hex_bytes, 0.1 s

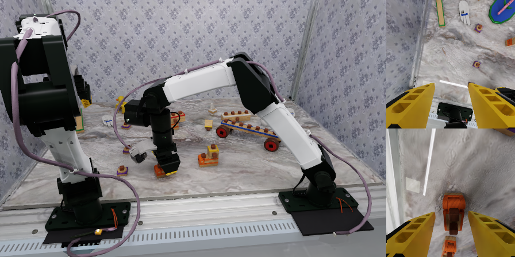R -88 476 591, 2 100 -1, -40 2 92, 57. L -358 294 647, -11 93 35, 95 -1 30, 58. Camera 510, 0 50 87, 100 0 0

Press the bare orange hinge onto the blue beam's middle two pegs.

7FE80180C80080080060980080080080080080060B
